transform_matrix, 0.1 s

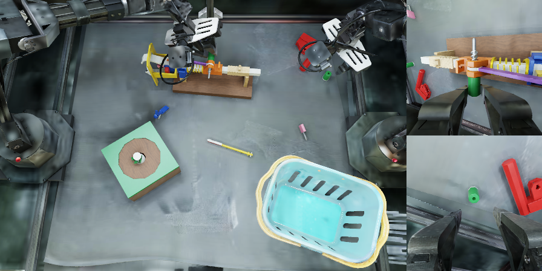R 228 -342 70, 1 0 -100, 89 46 0, 39. L 242 -4 101, -11 -46 -88, 10 88 -47, 16. Camera -248 -5 862, 32 2 -95, 2 -100 -2
right matrix: -0.459 0.888 0.005 0.228 0.888 0.459 -0.001 -0.342 -0.004 0.004 -1.000 0.070; gripper: 0.039
left matrix: -0.989 0.105 -0.105 0.242 0.142 0.875 -0.462 -0.004 0.044 -0.472 -0.881 0.101; gripper: 0.016

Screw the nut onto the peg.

right matrix: -0.508 0.861 0.005 0.225 0.861 0.508 -0.010 -0.342 -0.011 -0.001 -1.000 0.052; gripper: 0.040
left matrix: -0.989 0.104 -0.106 0.242 0.142 0.876 -0.460 -0.004 0.045 -0.470 -0.881 0.100; gripper: 0.000
